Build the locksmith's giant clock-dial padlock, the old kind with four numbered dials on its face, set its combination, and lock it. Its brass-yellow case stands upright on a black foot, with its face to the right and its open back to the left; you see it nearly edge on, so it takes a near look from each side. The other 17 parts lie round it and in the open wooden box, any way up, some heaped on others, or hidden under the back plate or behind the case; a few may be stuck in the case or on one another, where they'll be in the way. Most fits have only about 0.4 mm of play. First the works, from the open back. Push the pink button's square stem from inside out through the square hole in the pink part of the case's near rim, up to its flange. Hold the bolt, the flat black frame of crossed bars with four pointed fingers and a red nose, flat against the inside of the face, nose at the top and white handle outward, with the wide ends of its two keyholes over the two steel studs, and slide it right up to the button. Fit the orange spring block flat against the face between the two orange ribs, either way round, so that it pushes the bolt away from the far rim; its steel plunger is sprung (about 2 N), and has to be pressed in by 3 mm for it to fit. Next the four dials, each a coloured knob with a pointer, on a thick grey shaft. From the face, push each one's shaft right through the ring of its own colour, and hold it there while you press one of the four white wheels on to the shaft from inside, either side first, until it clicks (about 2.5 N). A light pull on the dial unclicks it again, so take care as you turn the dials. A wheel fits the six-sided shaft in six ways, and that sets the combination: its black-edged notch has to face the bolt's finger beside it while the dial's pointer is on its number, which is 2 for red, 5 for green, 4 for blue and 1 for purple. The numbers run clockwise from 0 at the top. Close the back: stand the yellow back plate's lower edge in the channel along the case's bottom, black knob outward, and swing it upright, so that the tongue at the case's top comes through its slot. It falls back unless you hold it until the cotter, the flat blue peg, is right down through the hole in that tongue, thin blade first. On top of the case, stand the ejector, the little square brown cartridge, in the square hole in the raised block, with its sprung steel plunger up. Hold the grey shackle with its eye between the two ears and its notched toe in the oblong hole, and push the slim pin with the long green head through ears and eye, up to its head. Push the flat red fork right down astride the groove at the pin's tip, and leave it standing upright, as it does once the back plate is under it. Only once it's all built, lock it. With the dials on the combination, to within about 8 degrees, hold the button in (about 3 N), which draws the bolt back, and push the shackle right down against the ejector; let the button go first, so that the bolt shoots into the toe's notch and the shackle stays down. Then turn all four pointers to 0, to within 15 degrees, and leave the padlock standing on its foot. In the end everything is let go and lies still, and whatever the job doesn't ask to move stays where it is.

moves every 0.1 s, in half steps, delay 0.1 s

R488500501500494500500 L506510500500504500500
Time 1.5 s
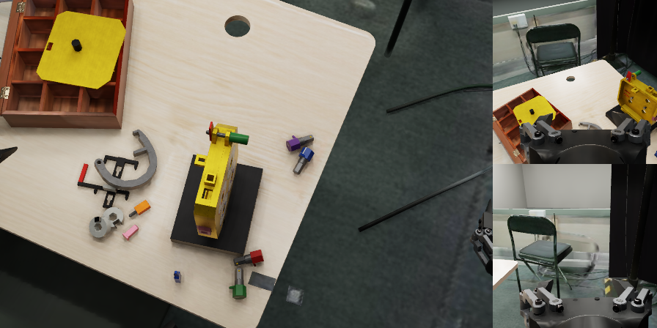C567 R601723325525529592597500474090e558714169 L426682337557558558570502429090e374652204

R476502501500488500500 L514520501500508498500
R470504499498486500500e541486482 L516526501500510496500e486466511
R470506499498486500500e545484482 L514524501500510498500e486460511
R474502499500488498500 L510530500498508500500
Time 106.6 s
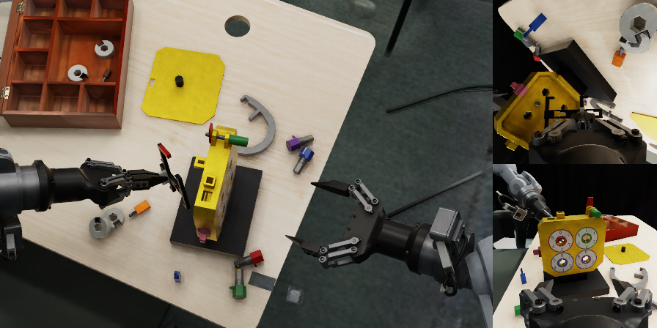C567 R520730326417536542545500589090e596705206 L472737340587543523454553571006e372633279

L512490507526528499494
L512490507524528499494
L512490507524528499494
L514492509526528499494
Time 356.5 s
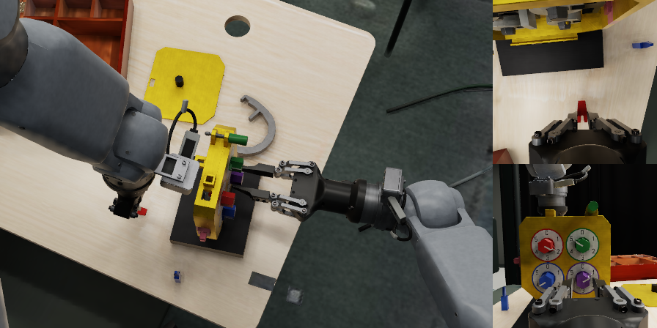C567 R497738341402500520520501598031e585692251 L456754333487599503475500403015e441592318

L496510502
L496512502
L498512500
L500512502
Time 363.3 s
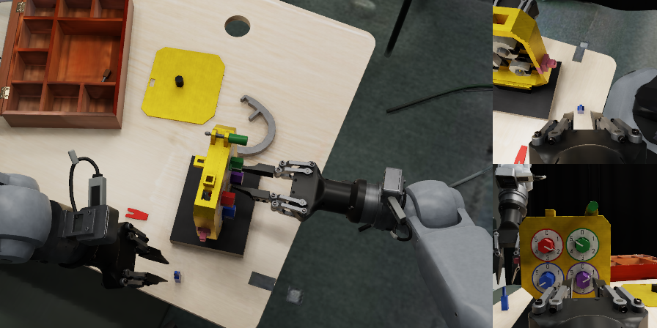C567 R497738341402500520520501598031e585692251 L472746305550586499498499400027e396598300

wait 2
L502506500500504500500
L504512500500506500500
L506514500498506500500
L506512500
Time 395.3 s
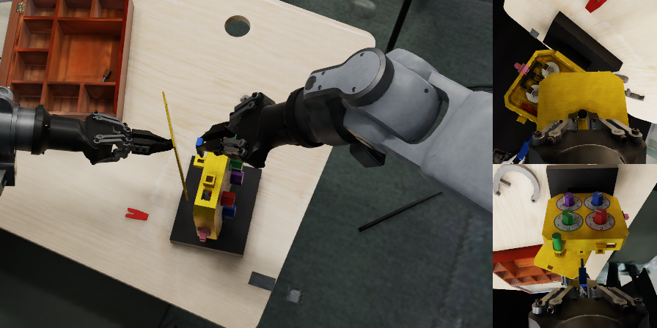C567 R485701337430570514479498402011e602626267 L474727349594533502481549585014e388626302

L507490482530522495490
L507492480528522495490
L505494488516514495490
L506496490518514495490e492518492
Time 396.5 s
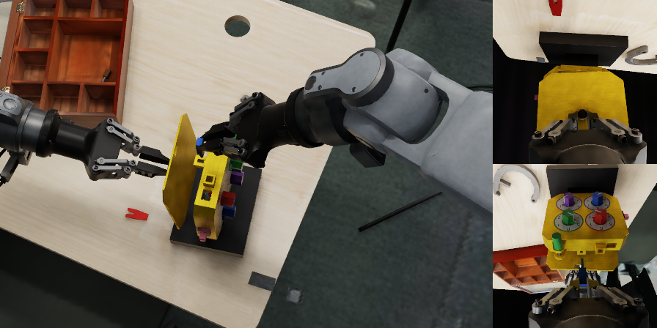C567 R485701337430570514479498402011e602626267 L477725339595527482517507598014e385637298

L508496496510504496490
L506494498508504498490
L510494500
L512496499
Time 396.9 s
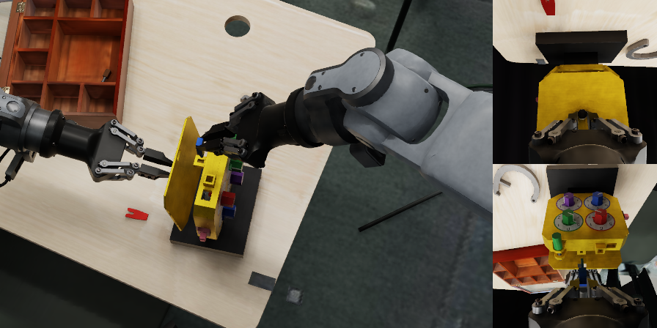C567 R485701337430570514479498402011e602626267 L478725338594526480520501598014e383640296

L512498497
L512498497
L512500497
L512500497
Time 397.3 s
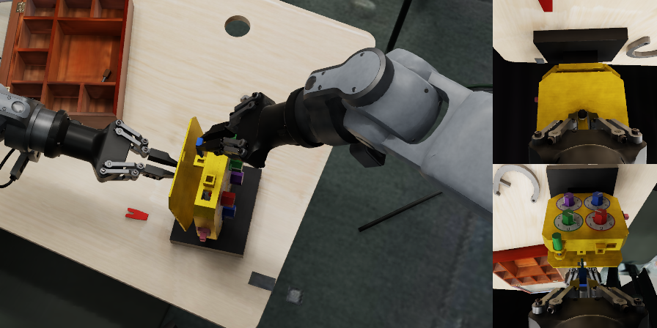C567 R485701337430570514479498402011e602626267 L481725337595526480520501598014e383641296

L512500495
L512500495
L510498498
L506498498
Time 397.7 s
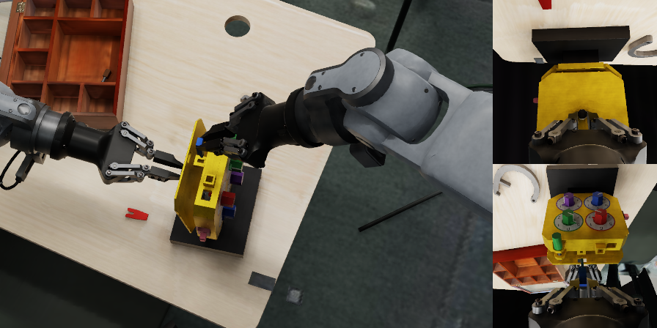C567 R485701337430570514479498402011e602626267 L482725337595526480521501598014e384641296

hold
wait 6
L502502502
L502506502
L502508502
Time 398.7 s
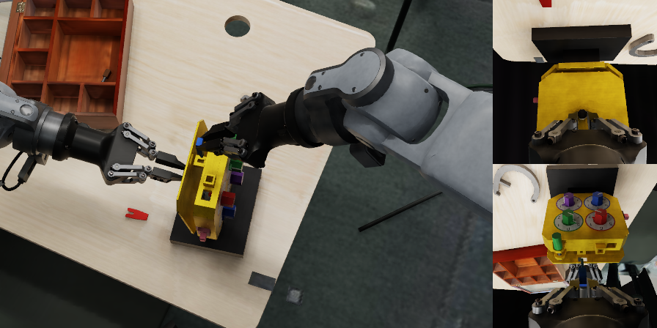C567 R485701337430570514479498402011e602626267 L483725336595526480521501598014e384641297

L500504504
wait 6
L500502500
L500504500
L500506500
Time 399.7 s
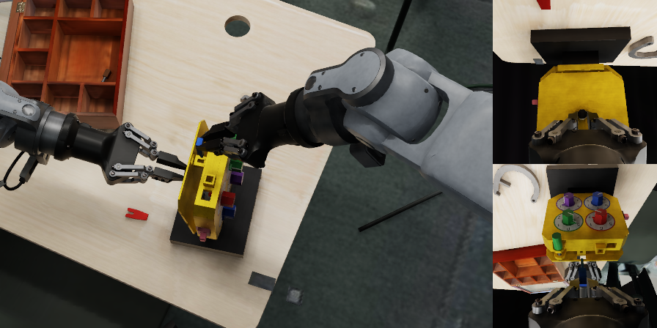C567 R485701337430570514479498402011e602626267 L483726337594526480521501598014e384641297

L500508500
L498508500
L498508500
L498508500
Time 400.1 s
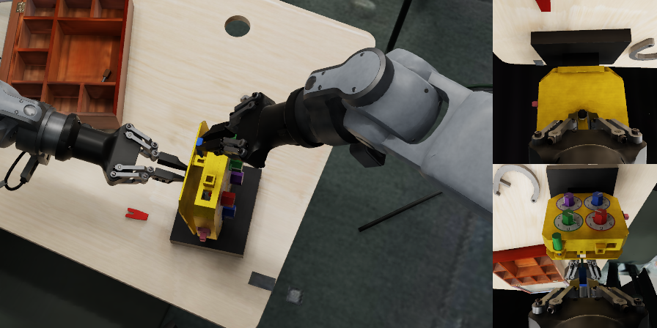C567 R485701337430570514479498402011e602626267 L483727337594526480521501598014e385641298

L500510500
L500508500
L498504500
hold
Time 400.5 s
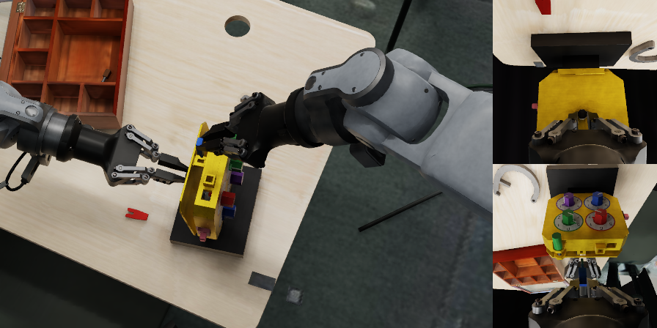C567 R485701337430570514479498402011e602626267 L483728337594527480521502598014e385642298

hold
hold
hold
hold
L500500500500500500490
L500498498
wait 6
L500500500500500502490
L502500500
L502500500500500504490
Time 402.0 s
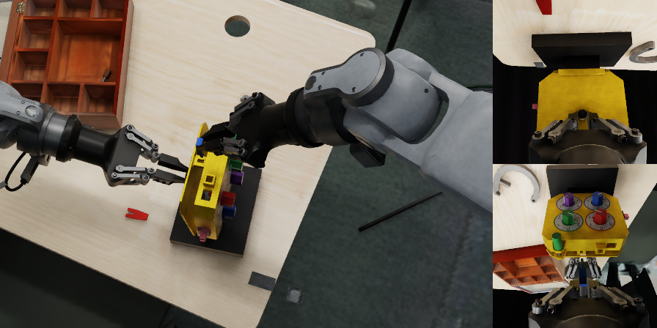C567 R485701337430570514479498402011e602626267 L483728337594528480521502598014e385641298

L502500500e506480510
L502498500500500504490e509478512
L502500500
L502500500502500504490
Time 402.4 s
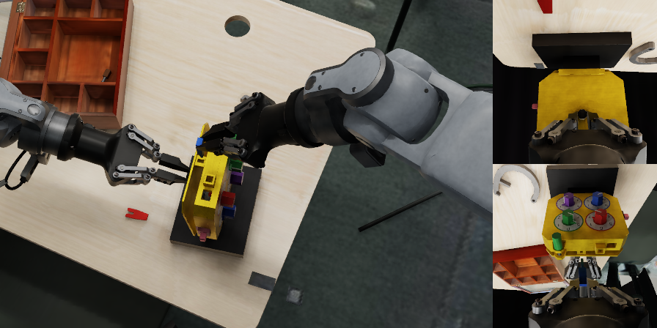C567 R485701337430570514479498402011e602626267 L484728337593530480521502598014e385638299

L502500500
L504498500500500504490
L504500500500500506490e502484504
Le502484504
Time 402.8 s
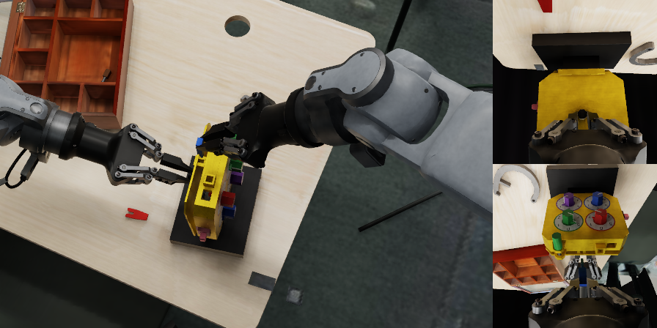C567 R485701337430570514479498402011e602626267 L484728336592533480520502598014e385637299

L504500500502500506490
L506500500502500508490
L506498500500500508490
L506500500500500506490
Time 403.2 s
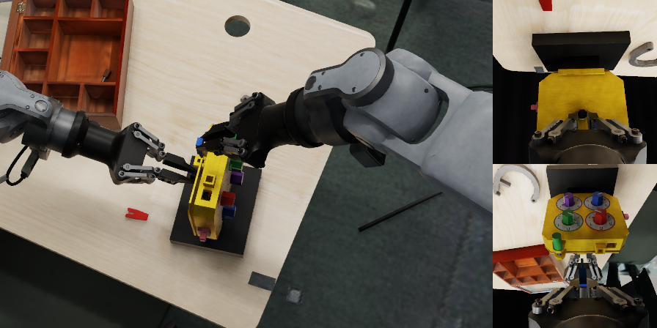C567 R485701337430570514479498402011e602626267 L485728336590538480521502598014e385635298

L504500500502500506490
L506500500
L508500500
L510500498
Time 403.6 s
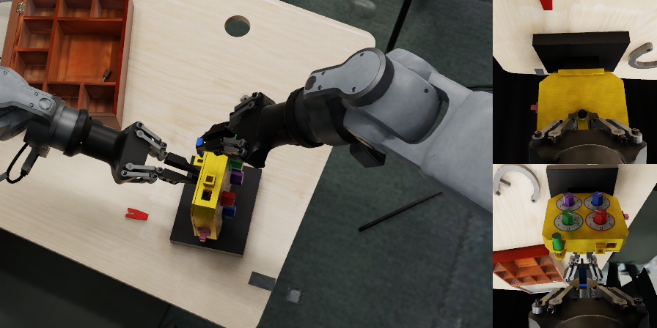C567 R485701337430570514479498402011e602626267 L485728336589541481521501598014e384634297

L500500500
L500500500
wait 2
R500504500
R498506500 L502500500
R498508500500498498490
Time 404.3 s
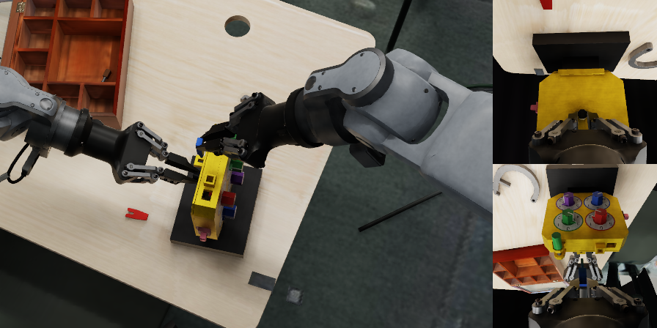C567 R485701337430570514479498402011e602626267 L486728336589541481521502598014e384634297

R500510500
R500510502
R500510502
R500506500
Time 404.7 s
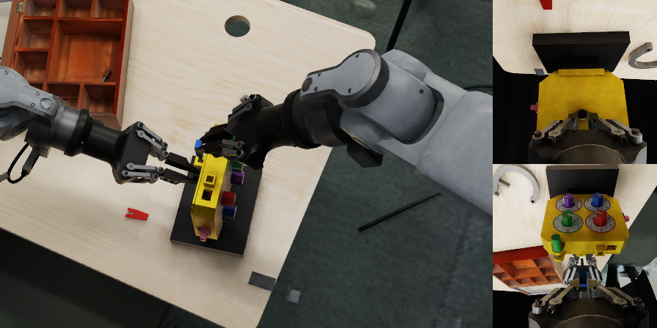C567 R485703337430571513480498402011e601626267 L486728336589541481521502598014e384634297

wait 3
R500504502
R500508502502502498490
R500506502
R498504496
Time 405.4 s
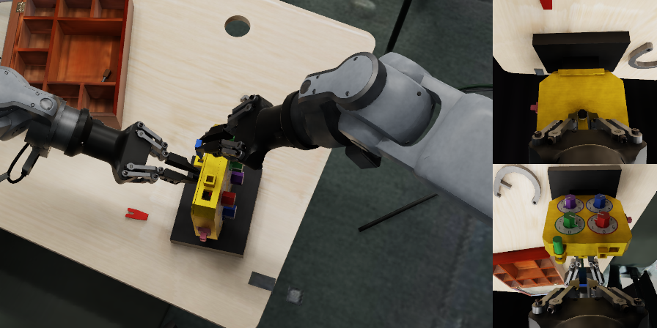C567 R485704338431571514479499402011e601627267 L486728336589541481521502598014e384634298

hold
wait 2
R500506498
R500508500
R500510500
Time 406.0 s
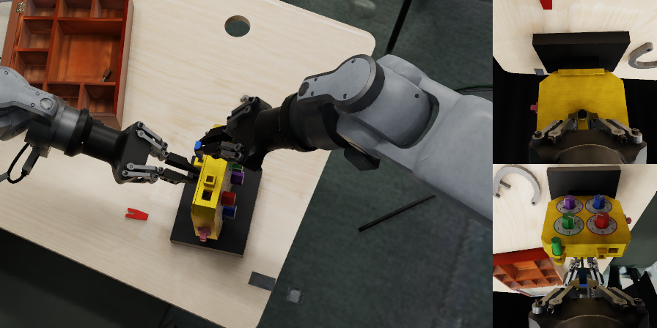C567 R485704338431571514479499402011e601627268 L486728336589541481521502598014e384634298

R500508500
R500510502
R502510502
R502512500
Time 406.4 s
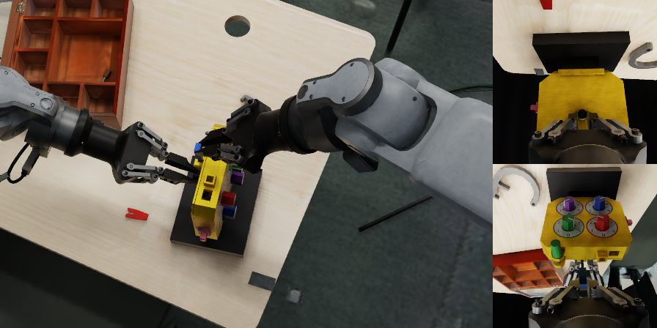C567 R485706338431571514479499402011e601628268 L486728336589541481521502598014e384634298

R500510500
R500510500e504518498
R500510500e504518498
R500508500
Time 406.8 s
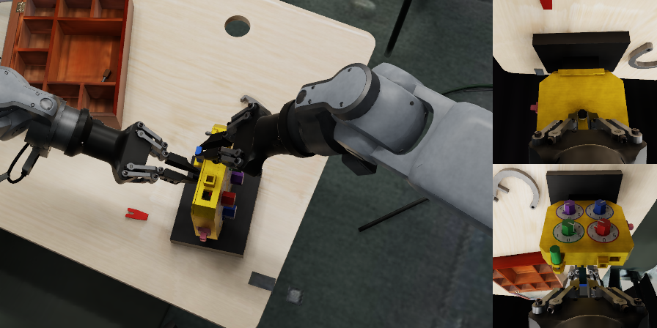C567 R485708338431571514479499402011e601630268 L486728336589541481521502598014e384634298

R500508500
R500508500
R502508500
R500508500
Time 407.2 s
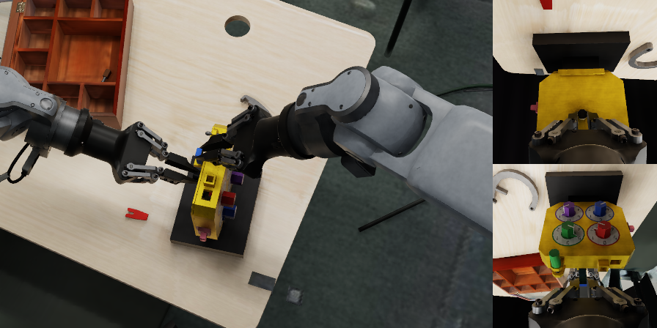C567 R485710338431571514479499402011e601632268 L486728336589541481521502598014e384634298

R500508500
R500506500
R500506500
R500506500
R500506500
R500506500
R500506500
R500506500
R500506500
R500506500500500500514 L502500500500500500514
R500506500500500500510 L502500500500500500511
R502506500500500500508 L502500500500500500509
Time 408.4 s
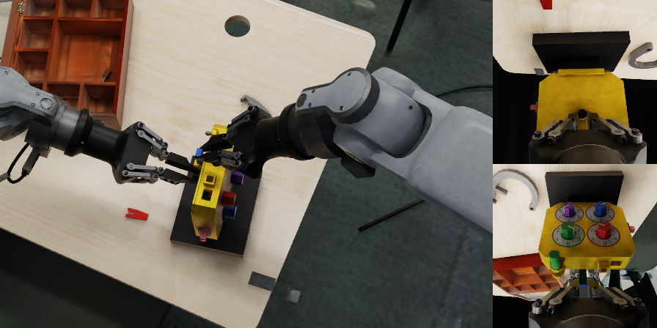C567 R485710337431571514479499402016e601632268 L486728336589541481521502598019e384634298

hold
hold
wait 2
R508492500 L488502503
R516484497 L476502505
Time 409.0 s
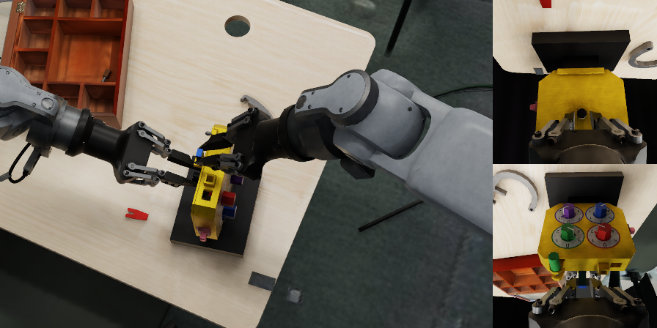C567 R485711337431571514479499402020e601632268 L486728336589541480521502598024e384634298

R520478497 L466502508
R516480497 L472502507
R514484503500504500500 L477504513498494504500
R514488507 L475506517496488506500
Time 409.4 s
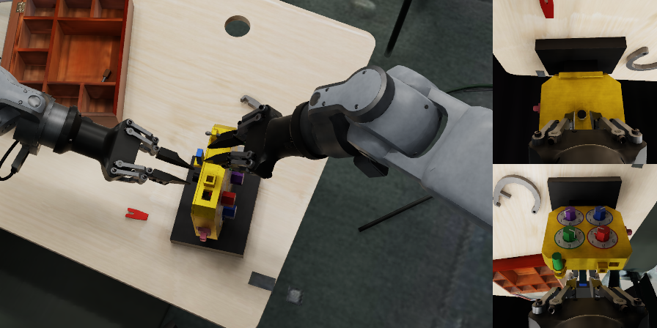C567 R489708337431571515478499402020e604630266 L481728338589541481520502598024e382634296

R517488511500506502500 L473504521496484508500
R517488511 L479504515496488508500
R517490515500508500500 L487502513498490504500
R517492519500508500500 L489504513498490504500
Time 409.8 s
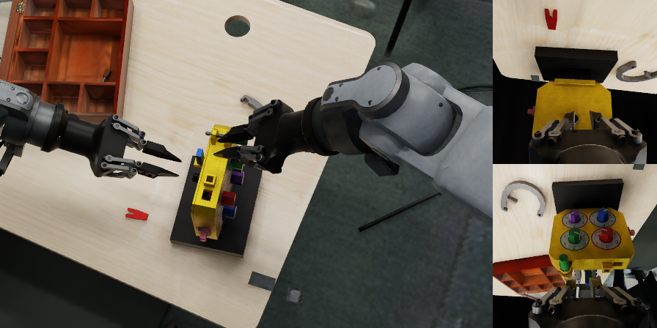C567 R492707339432571517474499403020e606630264 L477729342588545489510505599024e380633292

R519492523500510500500 L486506511496490506500
R521494525500510500500 L489504513496492506500
R519494525500510500500 L489502513498492504500
R521494525500510500500 L489502515498490504500
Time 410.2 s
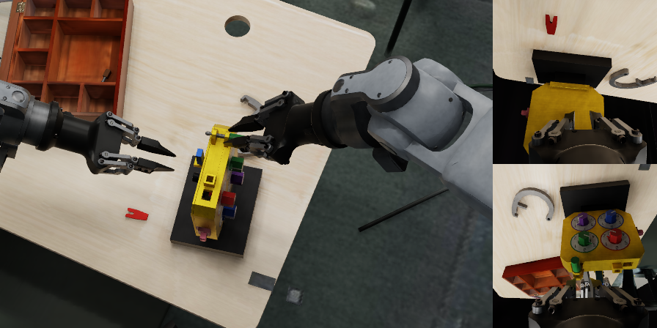C567 R496706344433571522468499405020e606630263 L474730344587549494503507600024e378632290

R519494523500510500500 L489504513498490504500
R519496523500510502508 L491502512498492504495
R519498523500510502508 L491504512496492506495
R521498525500510500506e502490498 L491504512498492506500
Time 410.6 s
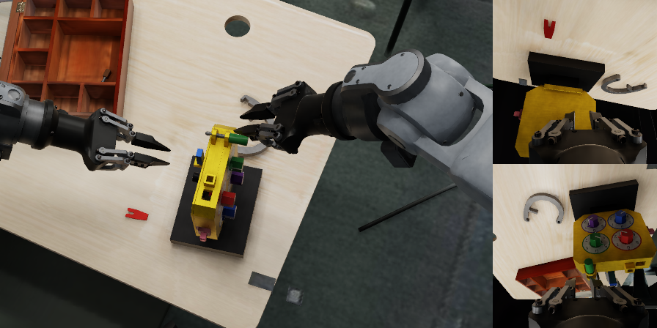C567 R499706348434571526463499407024e607630263 L472731347586551498497509600022e377632289

R519496525500510500500e500486500 L491502512498492504500
R519498525502510500500 L491502512498490504500
R519500523500510500500 L491500514498490504500
R519498523500510500500 L491500512498492504500
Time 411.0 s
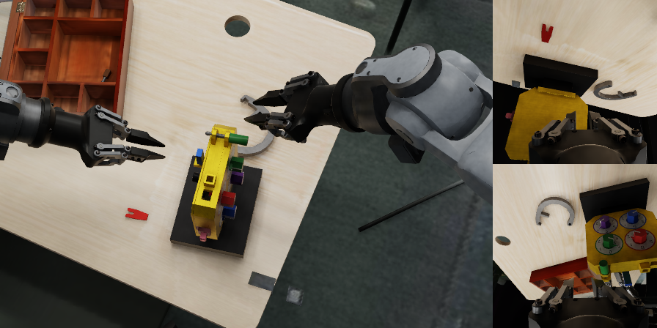C567 R503705353436571530456499410027e607629262 L470732349584554503490511599020e376632287

R515498519500506500500 L492500510498494502500
R513502515500506500500 L491502512498492504500
R515506519500510500500 L487504519496488506500
R517508521500510502500e498492502 L487502521496486506500
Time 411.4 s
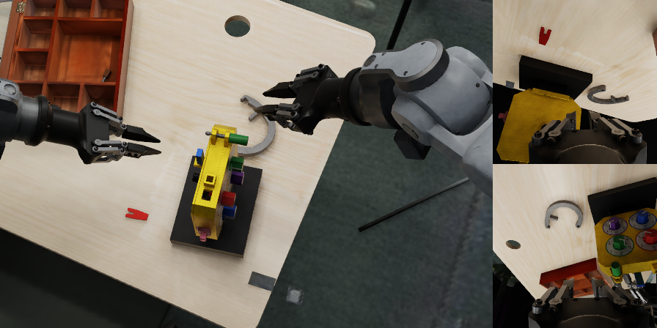C567 R506706357438571534451500413027e607629262 L468733352582557506484512598020e375632285

R519506523500510502500e496490502 L487502521496486506500
R521508523500510498500 L487502519496488506500
R513512517500508500500 L487502521496488506500
R513518515500508500500 L487504523496486506500
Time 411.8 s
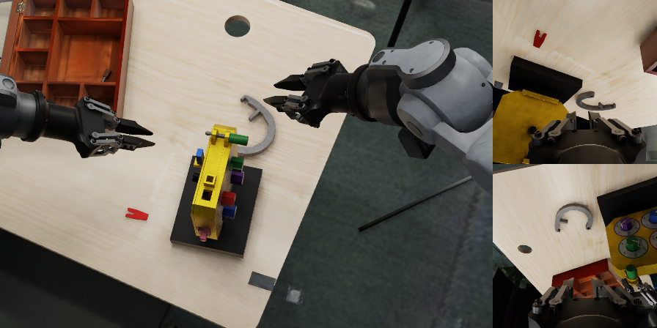C567 R510708361441571538445500416027e607629262 L465734356578562512474514596020e374632283

R513522515500510500500 L485504523496484508500
R513522515500510500500 L485504521496486508500
R506516510498506500500 L491500514498490504500
R504518510498508500500 L491500514498490504500
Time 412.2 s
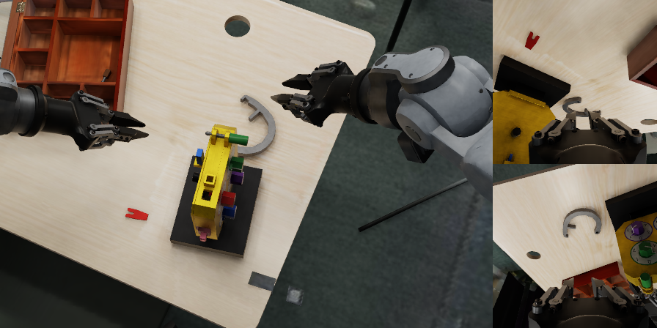C567 R513712364443571542440500420027e607632263 L462735360573566518464515592020e373632282

R504522510500510500500 L487502517496488506500
R502528506500508502500 L489502519496488506500
R500526504500508502500 L489502519498488506500
R504526506500510500500e496508504 L487502519498488506500
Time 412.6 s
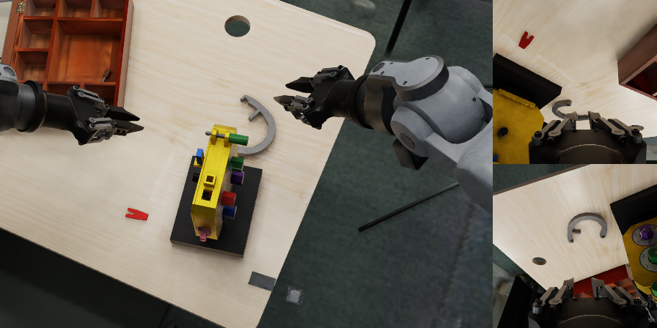C567 R514717366446571546435500424027e607635263 L459736364568570522455515588020e373632281

R500518504500506500500e496504504 L491500512498492504500
R498520500500506500500 L493500512498494502500
R498524502500508502500 L493502512498492504500
R494530498498508502500 L489504515498490504500
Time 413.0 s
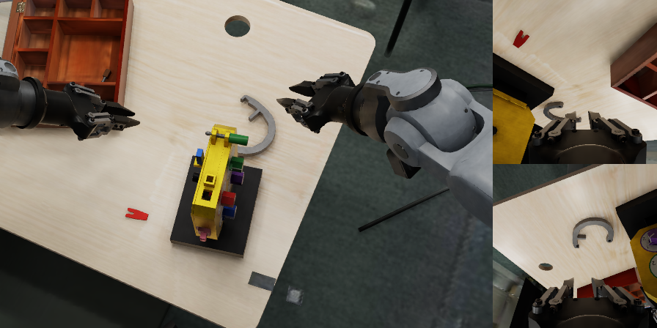C567 R516721367449571549431500428027e606637263 L457737366564573525450515585020e373632281

R496528500500508500500 L493500514496490504500
R496526500500510500500 L491502514496490504500
R496528498500510502500 L493500514498492504500
R492528498500508502500 L491502512498492504500
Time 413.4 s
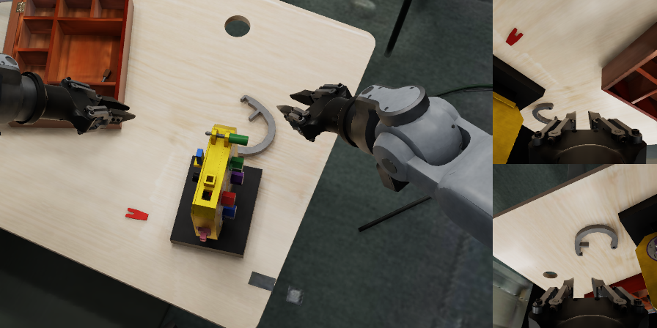C567 R516727368453571552426500433027e606641263 L455738369560575528443515581020e373632281

R494518498 L496500510498494504500
R494518498498506502500 L496500510498494504500
R498522502500508500500 L494500510498494504500
R496530498500508500500 L493502512498492504500
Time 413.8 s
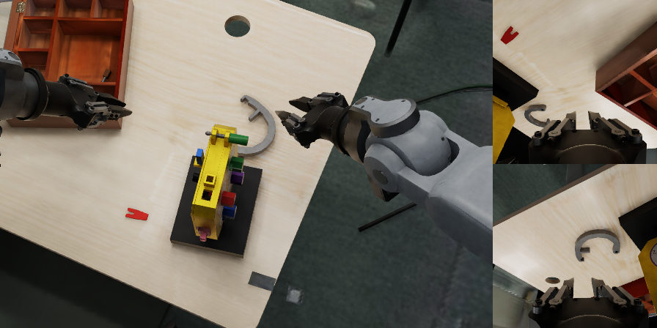C567 R516732367455571555423500437027e605645264 L453738371556578530439514578020e373631282

R496528500500510502500 L493502514498492504500
R496530498498510502500 L493502512498492504500
R494528498500508500500 L493502514498492504500
R496526502500508500500 L493502512498492504500
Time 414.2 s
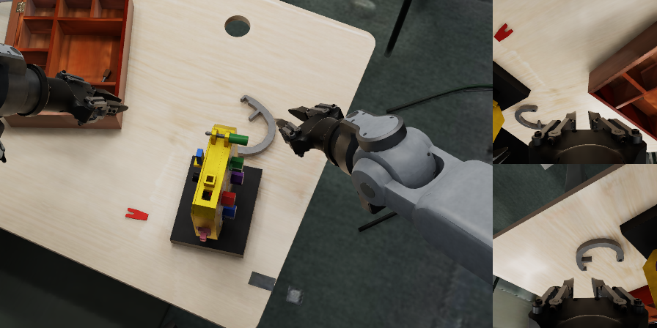C567 R516738367459571557418500442027e604650264 L451739374551580532434513574020e374631282

R496524500500508502500 L493500512498494502500
R496524502500508502500 L489502515498490504500
R494524504500508500500 L485504521496486506500
R494526506500508500500 L487504521496486508500
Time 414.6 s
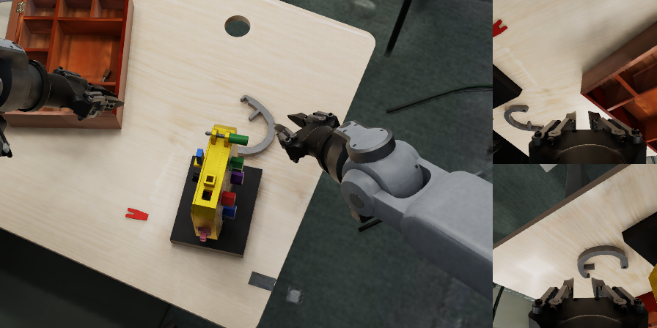C567 R516744368462571560415500447027e602654264 L449740376546582534428512569020e374631284

R494526506500508502500 L485504523496488508500
R496524504500508502500 L487502521496490506500
R492518508e488526501 L485502523496486506500
R491514512e486524503 L483504525496484508500
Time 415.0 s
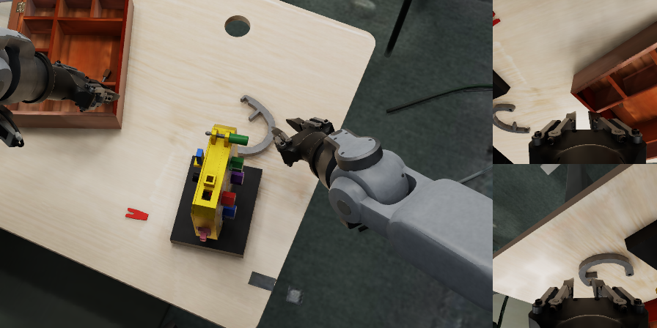C567 R515749369465570562413500451027e599659265 L446741381538586535421510560020e376631287

R491512514 L481506525496484508500
R493514514 L481506527496484508500
R494508510 L487504517498492506500
R498502504 L489504517498492506500
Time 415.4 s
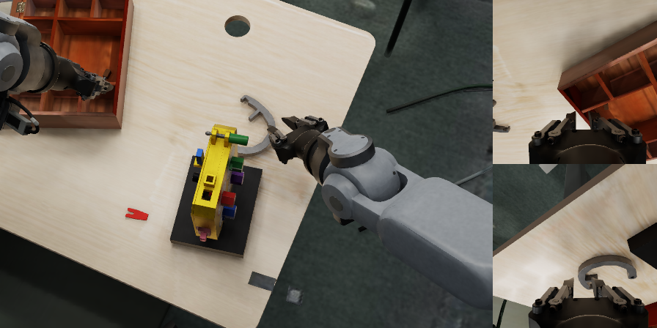C567 R514752371465570562412499452027e597661265 L443742385530588536415507553020e378630290

L483508519496486508500
L485506521496486508500e519486525
L485506519496488506500e519484525
Re500514494 L483506519496490506500
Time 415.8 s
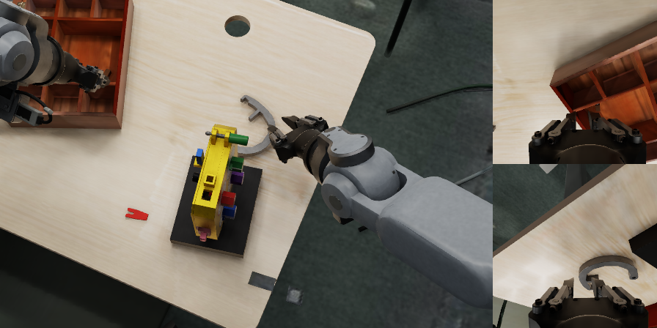C567 R514752371465570562412499452027e596662265 L441743388523590536411505545020e381629293

Re500516494 L487504513498494504500
L490506510500494504500
L490508510498492504500
L492510510498494504500
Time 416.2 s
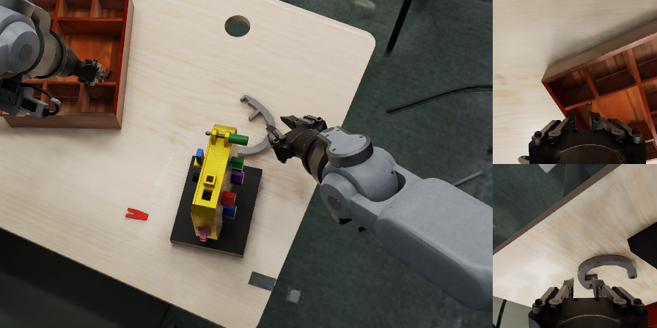C567 R513752371465570562412499452027e596663265 L439744390518591536408502540020e383628296

L491508512498494504500
L490508510498494502500
L492506510498494502500e517486517
L490506508498494504500e517484517
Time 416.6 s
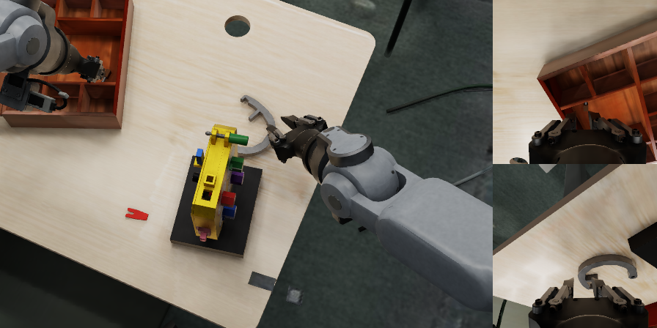C567 R513752371465570562412499452027e596664265 L438746392515592536407501536020e385628299

Re500512494 L492502508
Re500514494 L494506506
L496508506
L498510504
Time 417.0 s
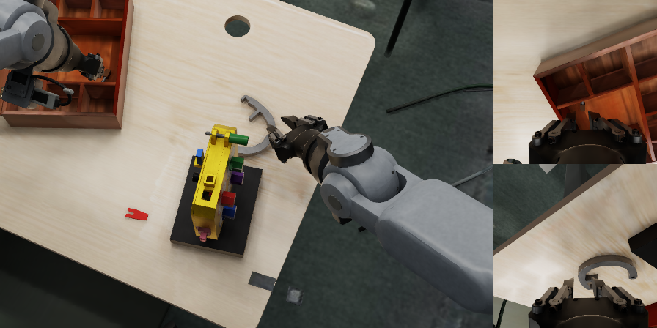C567 R513752371465570562412499452027e597665264 L437747394513593536406500535020e388626301

L498510504
L498512502
L498512502e513490511
L498512502e515488513
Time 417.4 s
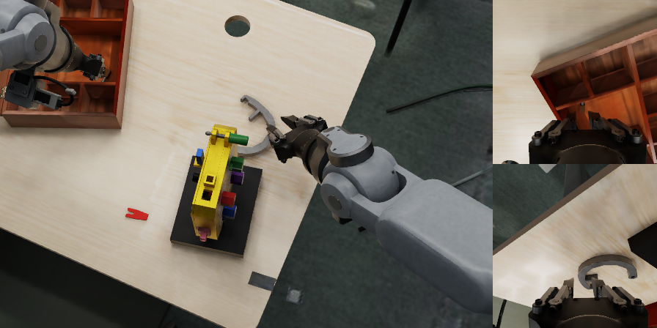C567 R513752371465570562412499452027e597665264 L437749394513593535406500535020e389626303

L496508506
L496506504
L498504502
Re500510496
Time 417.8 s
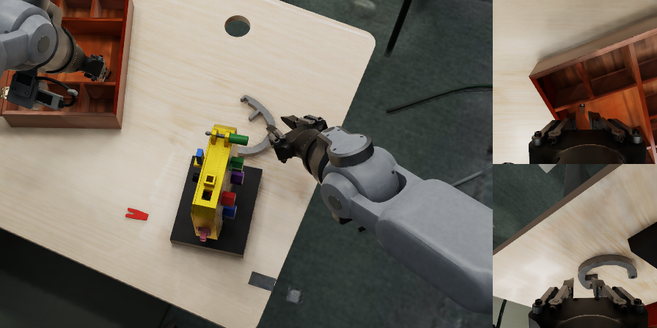C567 R513752371465570562412499452027e597665264 L437750395513593536406500535020e391625305

Re500510496
hold
hold
hold
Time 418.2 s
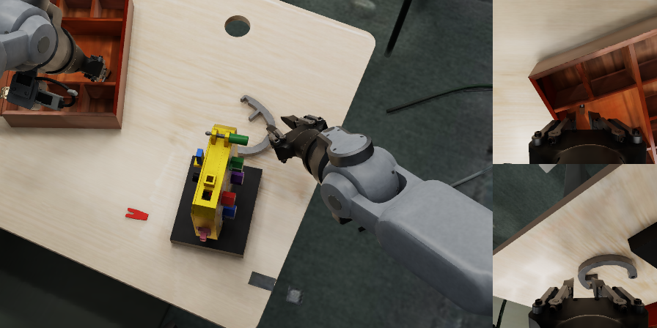C567 R513752371465570562412499452027e596666263 L437750395513593536406500535020e392625305

hold
R498504504 L500506502494500502504
R496508508 L502510506490498502500
R494510510 L500510510490498504500
R492510508 L498510508490498504500
R494510508 L500508508490498504500e539488528
